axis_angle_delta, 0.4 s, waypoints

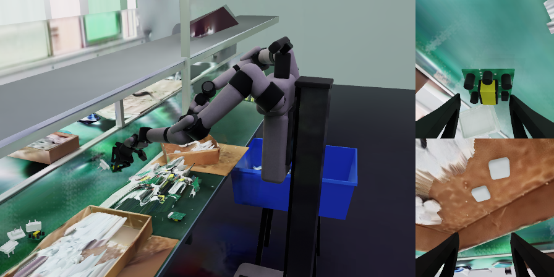R 486 -177 127, 43 -5 -90, 17 98 3, 52. L 665 159 63, 62 3 -78, -62 63 -47, 50. Camera -376 1612 823, 36 -87 -34, -92 -38 0

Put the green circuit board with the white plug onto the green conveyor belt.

right position: 0.0 0.0 0.0; gripper: 5.2
left position: 0.5 -1.0 -3.0; rotation: -0.62 0.23 -0.75 1.1; gripper: 7.3
